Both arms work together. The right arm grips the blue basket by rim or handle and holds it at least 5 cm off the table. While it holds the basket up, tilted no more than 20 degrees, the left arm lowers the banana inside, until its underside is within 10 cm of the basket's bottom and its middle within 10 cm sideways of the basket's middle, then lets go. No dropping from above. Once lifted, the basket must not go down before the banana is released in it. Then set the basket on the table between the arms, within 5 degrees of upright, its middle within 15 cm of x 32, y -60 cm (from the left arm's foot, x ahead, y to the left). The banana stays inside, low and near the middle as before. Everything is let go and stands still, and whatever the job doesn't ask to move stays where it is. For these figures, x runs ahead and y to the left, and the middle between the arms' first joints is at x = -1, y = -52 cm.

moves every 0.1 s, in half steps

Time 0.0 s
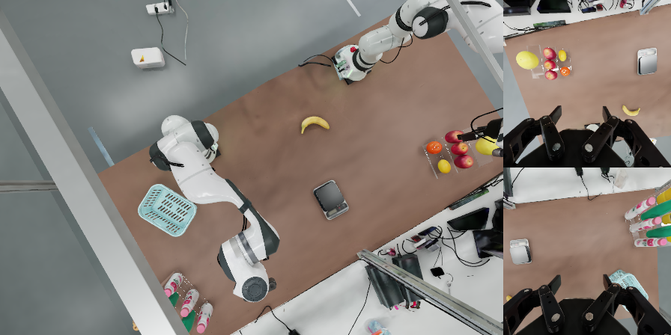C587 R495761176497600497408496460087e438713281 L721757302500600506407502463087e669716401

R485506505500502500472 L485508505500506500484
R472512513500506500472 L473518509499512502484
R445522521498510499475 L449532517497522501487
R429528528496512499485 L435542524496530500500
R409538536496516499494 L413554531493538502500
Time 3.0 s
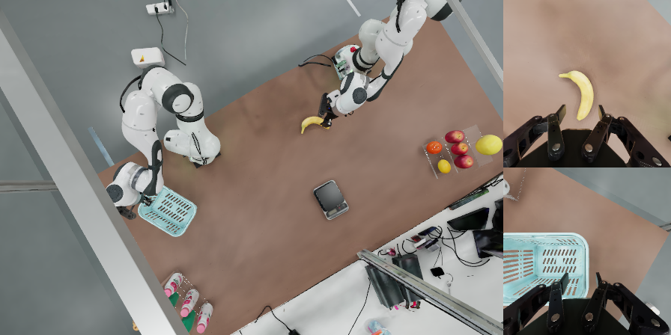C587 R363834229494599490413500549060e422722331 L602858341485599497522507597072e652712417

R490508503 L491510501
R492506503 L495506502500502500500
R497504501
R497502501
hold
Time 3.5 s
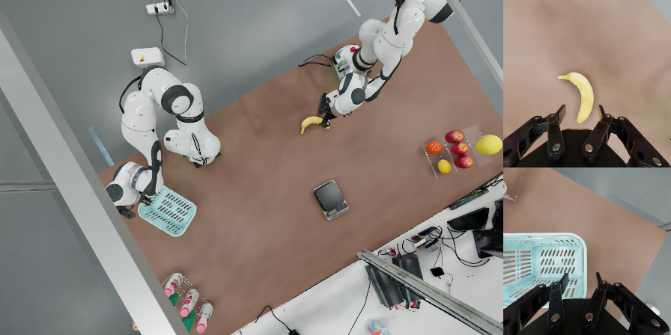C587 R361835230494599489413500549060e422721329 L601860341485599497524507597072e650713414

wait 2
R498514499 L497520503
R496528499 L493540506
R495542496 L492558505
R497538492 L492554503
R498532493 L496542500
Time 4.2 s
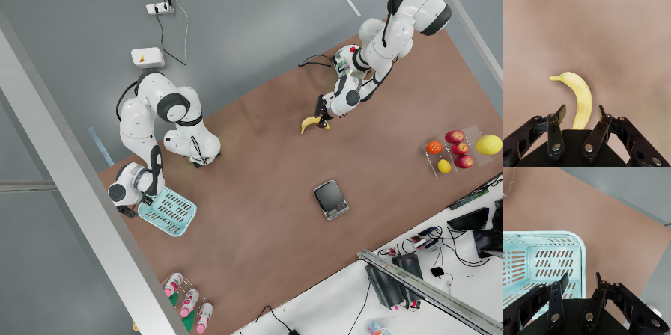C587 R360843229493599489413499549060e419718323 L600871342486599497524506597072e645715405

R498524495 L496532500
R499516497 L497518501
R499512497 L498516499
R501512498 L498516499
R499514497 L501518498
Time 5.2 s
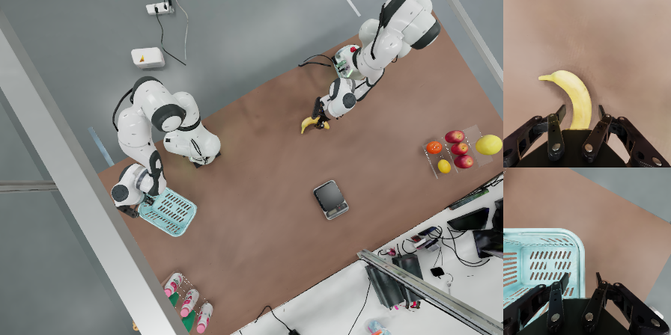C587 R360850229493599490413499549059e417716316 L599880343485599497524506597071e639719395

R501504496501500498460 L499502497499498502460
R501500498500500500460e492502505 L501502498500500500460
R500500500500500500460e493504508 L500500500500500500460
R501500498500500500461 L500500500500500500460
R503500499501500498471 L500500500500500500461
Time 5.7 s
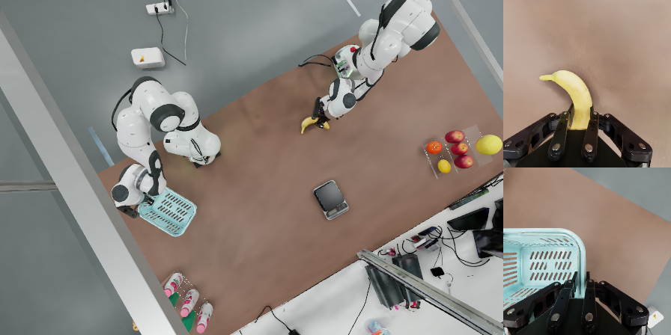C587 R360850229494599490413500549018e416717316 L599880342485599497524507597035e639719395

R501500498500500500480 L502500501500500500465
R500500500500500500483 L502500501500500500465
R500500500500500500484 L500500500500500500465
R500500500500500500484
hold
R508484501 L499492497
R514470501 L498482495
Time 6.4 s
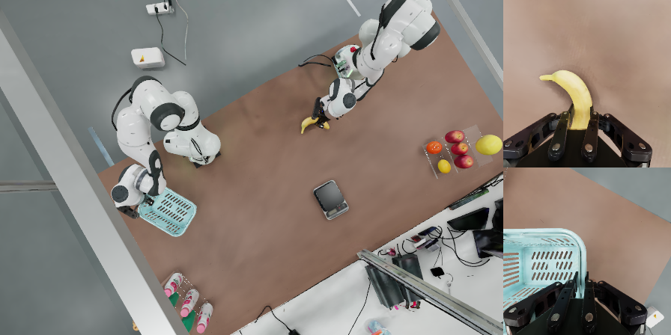C587 R361848228494599490413500549016e416718319 L599879342485599497524507597035e640719396

R530444505 L497464490
R538430506 L496454488
R566420506500492500490 L497444486501498498490
R585420507501484498490 L497440486501496498490
R612442509499480497490 L496432483500494500490
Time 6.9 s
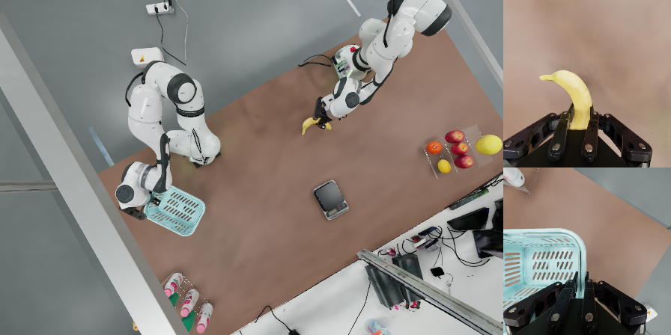C587 R374832229494599490410499544016e423726339 L598868339485599496522507597035e645715405

R623460509499480497490 L495428481502492501490
R634486509499480497490 L497428480503492499490
R635494507499480497490 L498430478501492498490
R632498508499478497490 L497430480501492498490
R636498508501478498490e331602531 L496430481501492498490
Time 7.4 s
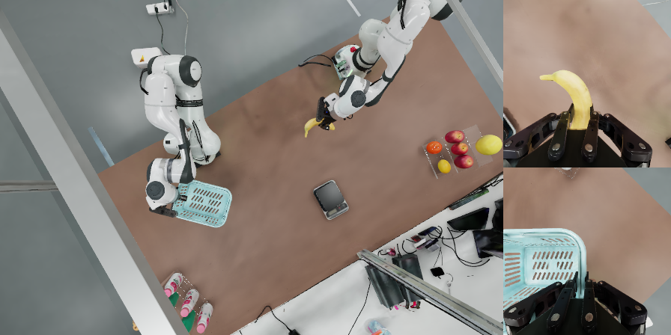C587 R409828232498599488403500523016e417746355 L596847333485599496514507599035e653712418

R636496510501480498490 L496430477501494498490
R646496510500478496490e149680394 L495432474501494498490
R665498517500474496490e191656324 L494434472501492498490
R668498520499474497490e279588294 L493434467501492498490
R672500526501472498490e367500301 L491438462498492499490
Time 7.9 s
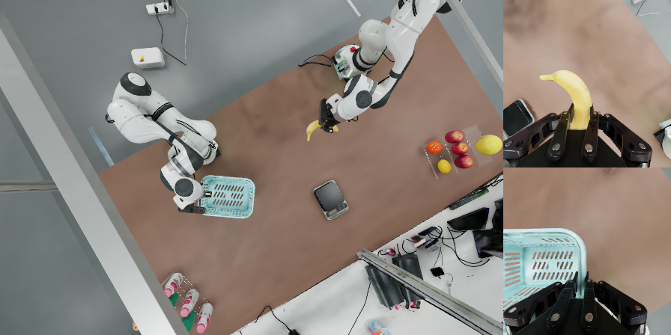C587 R436827234501599488400502507016e367771340 L594831326485599495509507599035e656712423

R673500529501472498490e433430313 L491442458501492498490
R653498527501478498490 L488448453501492498490
R624492518501482498490 L486450447501492498490
R621494521501480498490 L484458442501492498490
R630496529501478498490 L486460443501492498490
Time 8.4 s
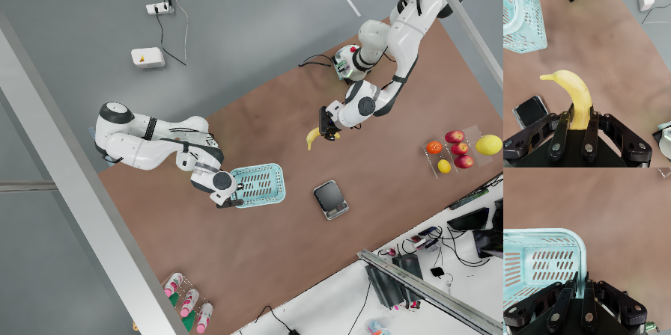C587 R478828242506599489402503481016e366746297 L589817312485599493501507600035e653712417

R636496531501480498490 L484466436501492498490
R631494527501480498490 L482472435501492498490
R628496528503480499490 L481478433501492498490
R630496531503480499490 L481482428501492498490
R622496528503480499490e626436474 L483488433501494498490
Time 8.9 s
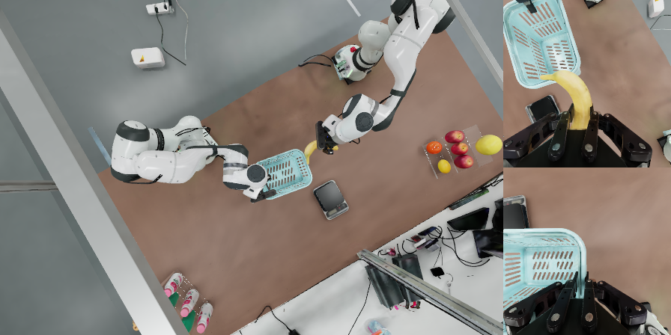C587 R508828249508599490407504464016e391725276 L585811296486599493494507600035e649714405

R614496527501482496490e621448493 L483492438501494498490
R595498522501486496490 L486494447501494498490
R583496524503486499490 L490496453499494497490
R564498516502490501490 L493498463
R554496510503492499490 L496500471500496500490
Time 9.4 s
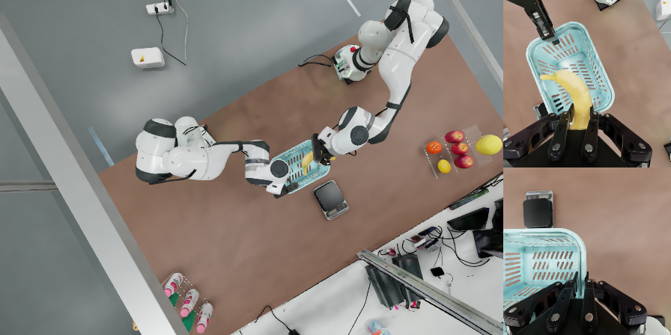C587 R533828255510599491413505451016e417715275 L580810283487599492490507599035e644719394

R535498509501494498490 L498500482
R523498507 L499498487
R514498503 L498498493
R511498504503498499490 L500498496
R507498503
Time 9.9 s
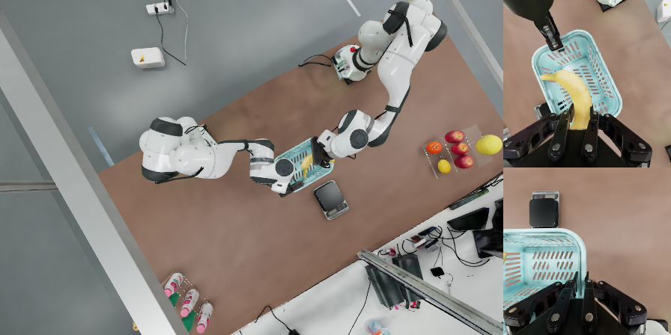C587 R537828256511599492414505448016e422714276 L580810280486599492489507599035e644720391

R504498501
hold
R504498501
R504498501
hold
hold
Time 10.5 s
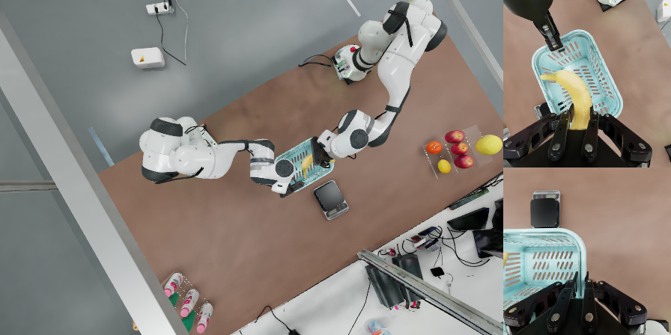C587 R538827256511599493415506448016e422714276 L580810280487599492489507599035e643720391

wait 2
L491512495
L485522490501498498490
L473544481503496499490
L469554480503496499490
L475570482
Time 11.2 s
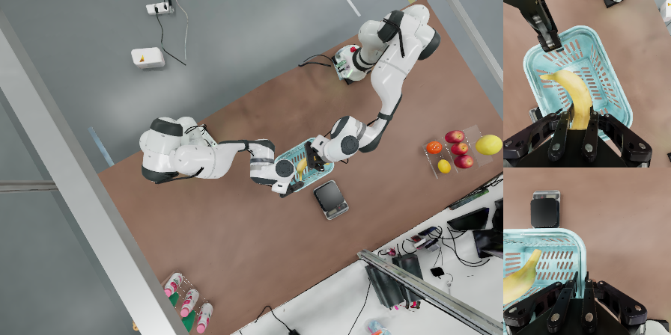C587 R538827256511599493415506448016e422714276 L576820277488599494487505599034e640724384

L482578486
L488582493
L491584495
L494574498
L496568499
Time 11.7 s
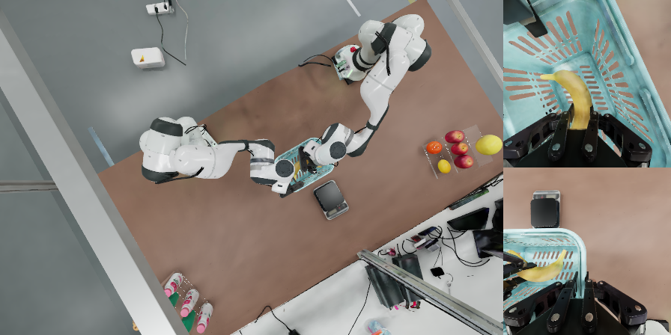C587 R538827256511599493415506448016e422714276 L573841276488599494487504599034e637730377

L497554501
L496548500
L496536499
L498528499
L500516500
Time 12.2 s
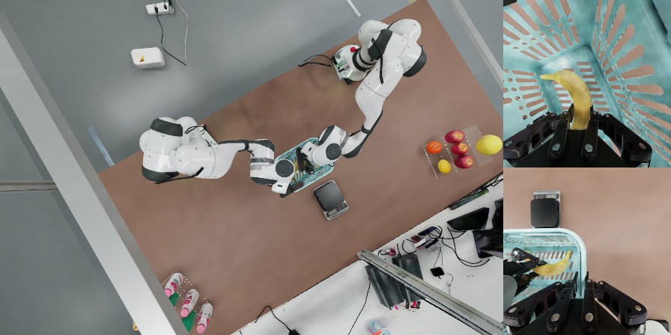C587 R538827256511599493415506448016e422714276 L573851276488599494487505599034e635733373

L500512500
L498506499498500499519
L498506499500500500519
L498502499500500500519
L500500500500500500513
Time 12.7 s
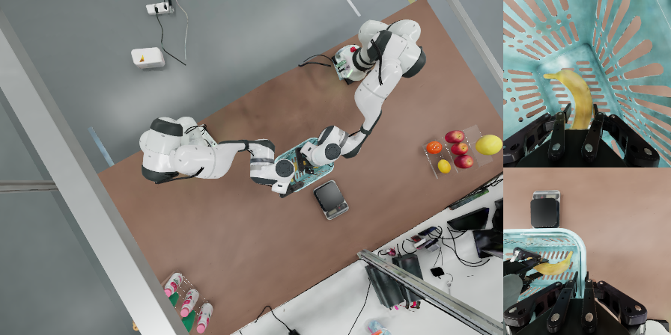C587 R538827256511599493415506448016e422714276 L573853276488599494487505599052e635734373

hold
hold
hold
L500486500
L500474500
L502448501
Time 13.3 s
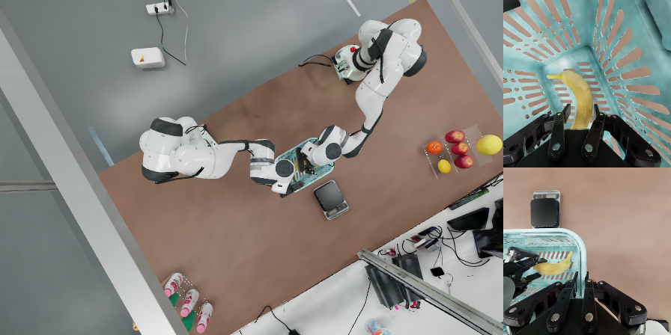C587 R538827256511599493415506448016e423714276 L573849275489599493487505599054e636732374

L501436503
R500512500 L503412503
R500524500 L504400506
R500546500 L512394509
R499558502497500501490 L516398513
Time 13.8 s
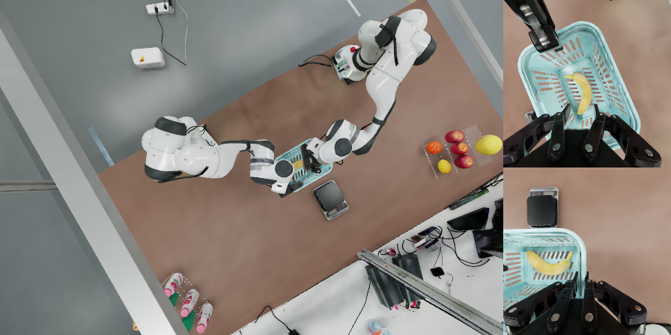C587 R538833256511599492415505448016e426714277 L575825276489599493487506599054e640725383

R499562502 L531408520
R501560503 L543412527
R502550501 L550432532
R500544500 L547448533
R502532501 L533472526
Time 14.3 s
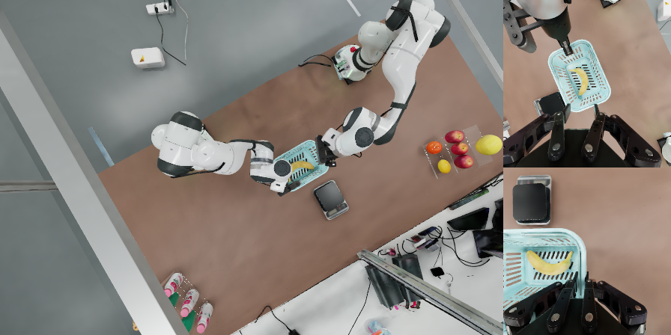C587 R538847256510599491414504448016e437713281 L586805283489599493487505599054e646718394

R502526501 L525480518
R500518500 L510492508
R499512502
R499506502
hold
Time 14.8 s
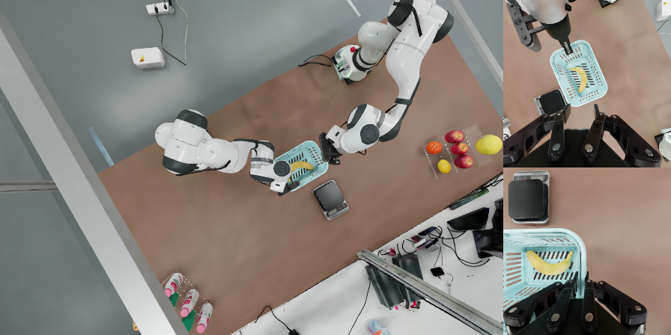C587 R538850256511599491414505448016e441713283 L588804285489599493487505599054e647717397

hold
hold
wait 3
R500500500500500500540
R500498500500500500540
R500496500500500500539
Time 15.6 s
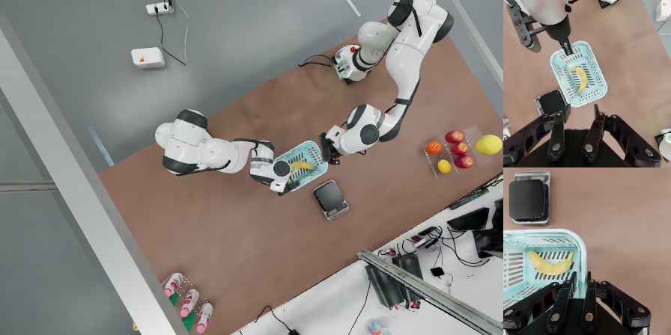C587 R538850256511599491415505448025e441713283 L588804285488599493487505599054e647717397

R497498501500500500531
R495480502500500500522
R493464502499500502513
R488438504499500502505
R488424504
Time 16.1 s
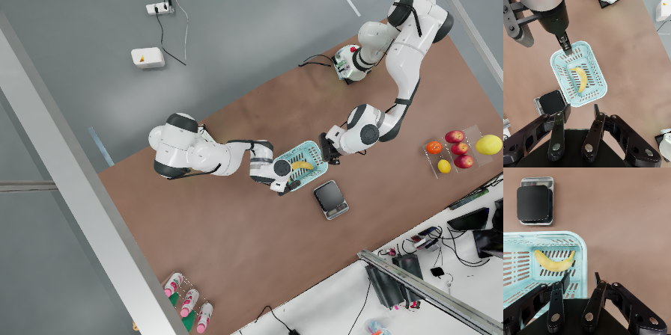C587 R537841257511599492415505448056e432714279 L588804285488599493487505599054e647717397

R487418506
R486422503
R489436502
R490448503
R494474500
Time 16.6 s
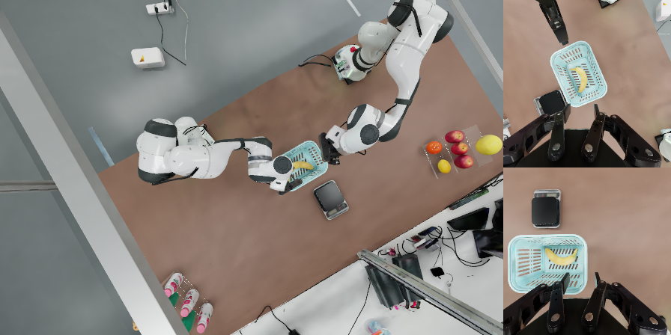C587 R535824259511599492415505448056e418715275 L588804285488599493487505599054e647717397

R497492497
R498504495
R500502496
R497500497
R497500497
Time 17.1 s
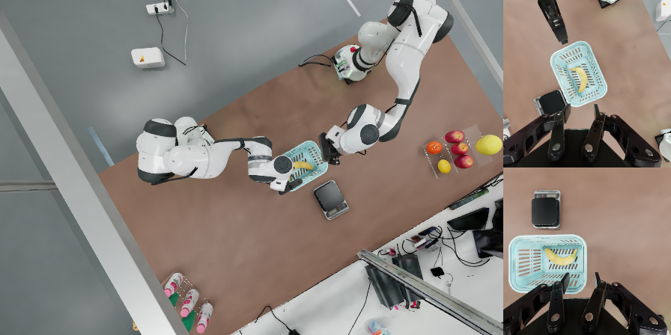C587 R535824258511599492415505448056e418715275 L588804285488599493487505599054e647717397

hold
hold
hold
hold
hold
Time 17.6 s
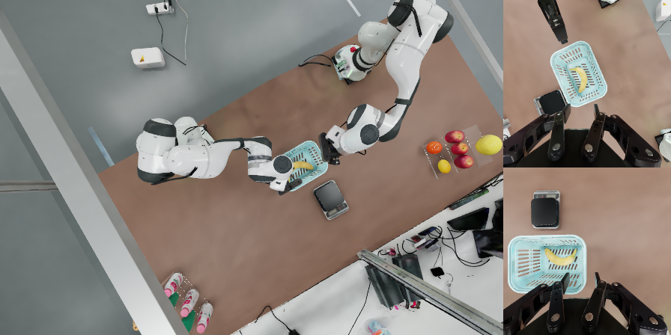C587 R535824258511599491415505448056e417715275 L588804285488599493487505599054e647717397

hold
hold
hold
hold
hold
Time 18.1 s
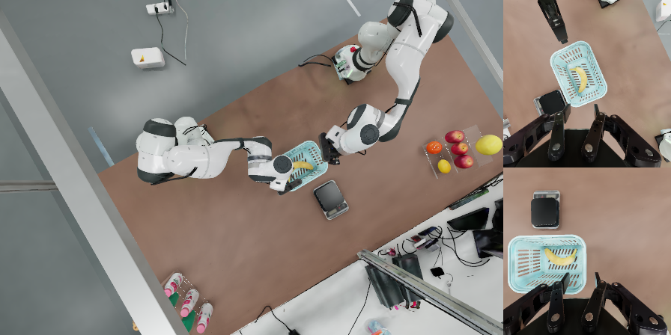C587 R535824258511599491415505448056e417715275 L588804285488599493487505599054e647717397

hold
hold
hold
hold
hold
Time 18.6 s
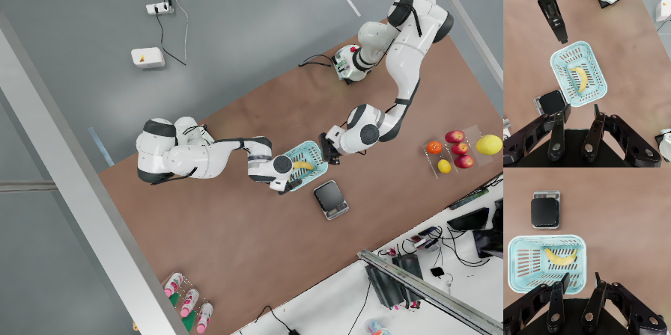C587 R535824258511599491415504448056e417715275 L588804285488599493487505599054e647717397

done
